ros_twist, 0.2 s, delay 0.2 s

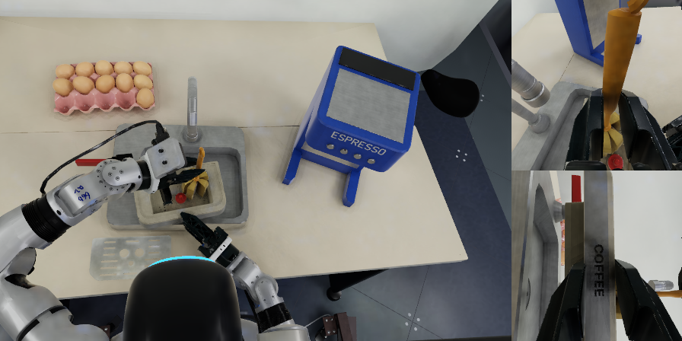R 268 8 97, 67 73 13, -15 -4 99, 21. L 321 -17 225, 34 -86 -39, -94 -31 -14, 12. Camera 5 -4 858, 43 -17 -89, -7 -99 15

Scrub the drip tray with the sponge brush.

right_twist: {linear: {x: -0.002, y: -0.004, z: 0.005}, angular: {x: 0.02, y: -0.03, z: 0.02}}
right_gripper: {position: 0.000}
left_twist: {linear: {x: -0.025, y: -0.005, z: 0.143}, angular: {x: 0.02, y: 0.00, z: 0.01}}
left_gripper: {position: 0.000}
